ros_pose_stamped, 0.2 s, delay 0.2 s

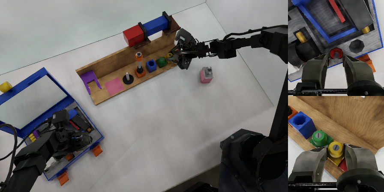R 496 -320 41, 59 46 -67, 60 -80 -2, 27. L 341 206 45, 0 0 -100, -26 -96 0, 26. Camera 153 15 763, 31 -17 -94, -51 -86 -1
right_pose: {position: {x: 0.4965, y: -0.3198, z: 0.0412}, orientation: {x: -0.867, y: -0.284, z: -0.384, w: 0.138}}
right_gripper: {position: 0.0273}
left_pose: {position: {x: 0.3411, y: 0.2056, z: 0.0452}, orientation: {x: -0.991, y: 0.133, z: 0.002, w: 0.001}}
left_gripper: {position: 0.0260}

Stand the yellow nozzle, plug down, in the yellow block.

right_pose: {position: {x: 0.4958, y: -0.3190, z: 0.0382}, orientation: {x: -0.867, y: -0.288, z: -0.383, w: 0.140}}
right_gripper: {position: 0.0423}
left_pose: {position: {x: 0.3410, y: 0.2056, z: 0.0452}, orientation: {x: -0.991, y: 0.133, z: 0.002, w: 0.001}}
left_gripper: {position: 0.0000}
